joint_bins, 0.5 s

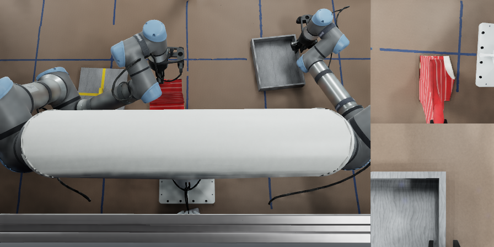R joints 65 -70 69 -64 129 29, 620 -580 47, -1 1 -100, 10 -100 -1, 27. L joints -38 -141 -117 -45 -124 29, 355 103 327, -18 0 -98, -98 -3 18, 12. Camera -155 -6 1602, 25 1 -97, -1 -100 -1

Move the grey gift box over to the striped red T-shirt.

127 128 125 131 128 129 76 128 128 128 128 128 128 0
